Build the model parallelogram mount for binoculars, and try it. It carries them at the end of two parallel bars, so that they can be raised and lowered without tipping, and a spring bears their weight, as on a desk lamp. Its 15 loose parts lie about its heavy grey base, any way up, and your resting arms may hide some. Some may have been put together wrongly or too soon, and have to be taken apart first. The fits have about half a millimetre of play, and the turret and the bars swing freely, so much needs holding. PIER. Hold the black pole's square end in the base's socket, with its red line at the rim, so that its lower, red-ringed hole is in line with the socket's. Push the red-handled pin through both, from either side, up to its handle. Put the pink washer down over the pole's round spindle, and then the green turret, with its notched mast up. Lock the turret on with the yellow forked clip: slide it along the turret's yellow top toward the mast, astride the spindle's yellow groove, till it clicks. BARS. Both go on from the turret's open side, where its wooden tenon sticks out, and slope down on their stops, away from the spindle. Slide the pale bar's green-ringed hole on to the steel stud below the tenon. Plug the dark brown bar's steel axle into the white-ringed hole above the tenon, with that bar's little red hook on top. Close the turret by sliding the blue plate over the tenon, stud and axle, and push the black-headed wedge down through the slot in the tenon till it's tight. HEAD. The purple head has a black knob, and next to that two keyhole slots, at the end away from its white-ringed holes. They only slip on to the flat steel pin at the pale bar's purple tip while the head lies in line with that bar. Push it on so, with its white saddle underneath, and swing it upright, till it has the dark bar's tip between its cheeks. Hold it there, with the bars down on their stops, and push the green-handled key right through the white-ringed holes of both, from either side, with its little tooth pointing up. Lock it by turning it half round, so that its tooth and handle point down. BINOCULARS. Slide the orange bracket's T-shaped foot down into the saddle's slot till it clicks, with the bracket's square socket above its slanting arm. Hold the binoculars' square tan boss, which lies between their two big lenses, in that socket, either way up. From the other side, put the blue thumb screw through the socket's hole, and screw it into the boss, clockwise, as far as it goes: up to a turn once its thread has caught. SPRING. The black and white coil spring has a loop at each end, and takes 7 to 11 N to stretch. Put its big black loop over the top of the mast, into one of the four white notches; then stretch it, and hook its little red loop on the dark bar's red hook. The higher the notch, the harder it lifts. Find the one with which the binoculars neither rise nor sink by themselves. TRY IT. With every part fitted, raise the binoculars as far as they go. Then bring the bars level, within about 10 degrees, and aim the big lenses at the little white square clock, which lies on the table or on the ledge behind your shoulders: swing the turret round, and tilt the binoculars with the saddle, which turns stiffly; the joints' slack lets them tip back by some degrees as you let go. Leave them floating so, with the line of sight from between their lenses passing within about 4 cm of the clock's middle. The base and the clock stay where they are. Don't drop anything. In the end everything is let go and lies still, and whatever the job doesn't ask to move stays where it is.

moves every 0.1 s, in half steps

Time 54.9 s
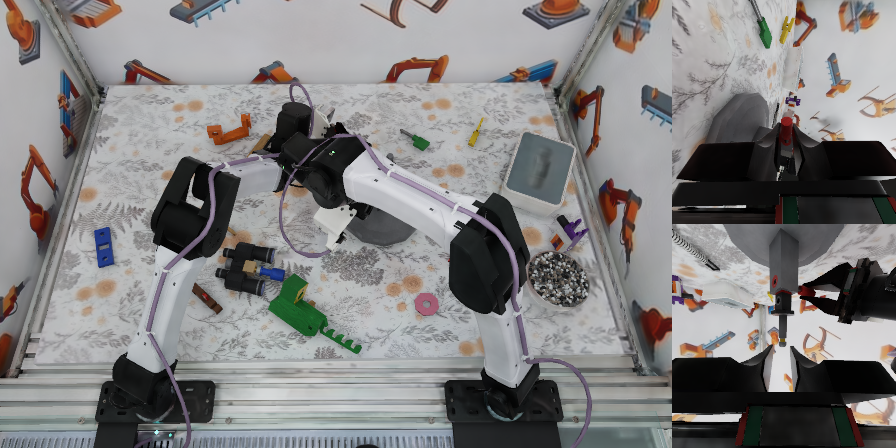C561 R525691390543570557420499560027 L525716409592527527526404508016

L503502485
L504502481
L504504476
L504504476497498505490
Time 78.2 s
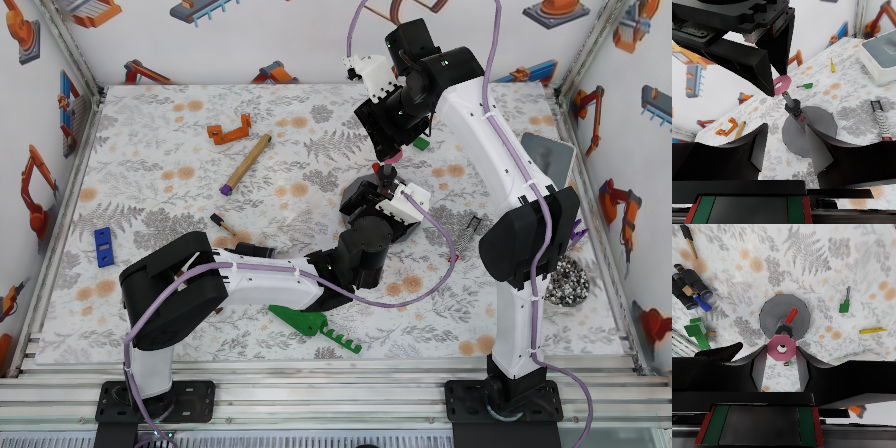C561 R526687395466589532569501572046 L522692377528507596587541472059

R502506504503500502490
R501500506508500503490
R502496504508500503490
R502482501508500506490
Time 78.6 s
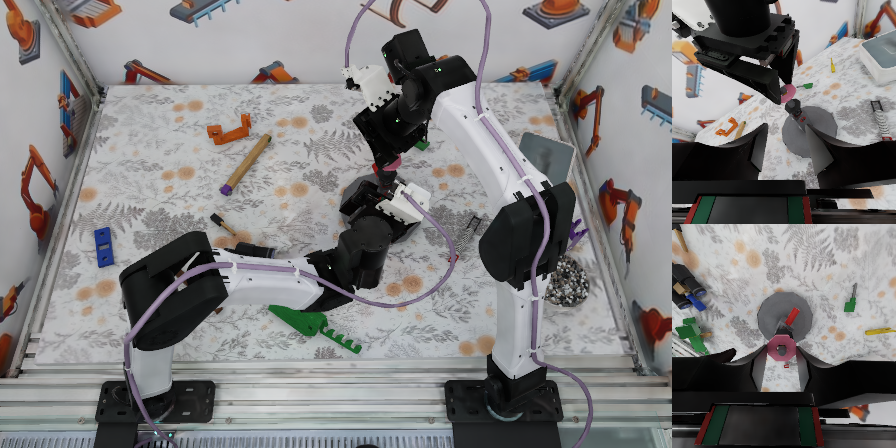C561 R526692395467589530570501572046 L522692377528507596587541472059

R500466503510500507490
R503464500508500506490
R501464498508500506490
R501464498508500506490
R501464498508498506490
R501466498508498506490
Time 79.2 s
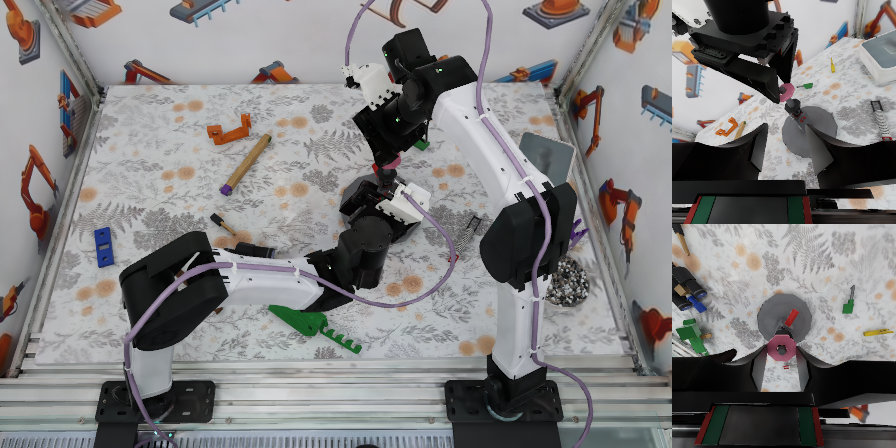C561 R526691395467589532569501572046 L522692377528507596587541472059

R500472497507498505490
R498478499505498503490
R497490500
hold
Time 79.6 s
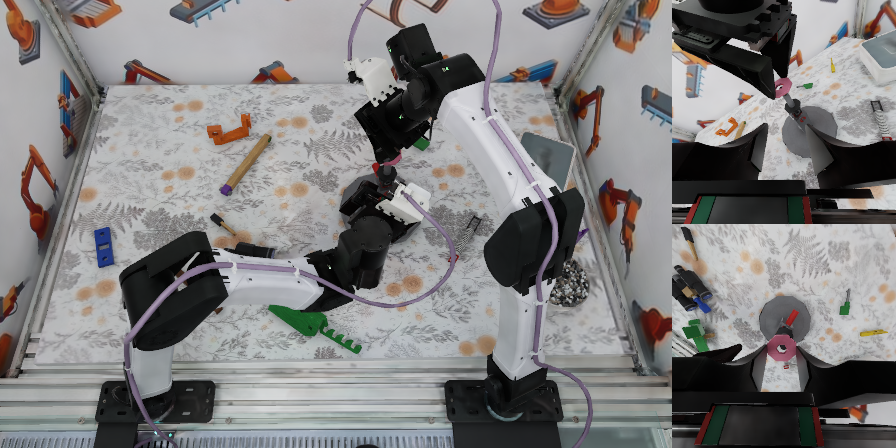C561 R525687395464587534569500572046 L522692377528507596587541472059

R500504503
R500504503
R500504503
R500506503
R500506503
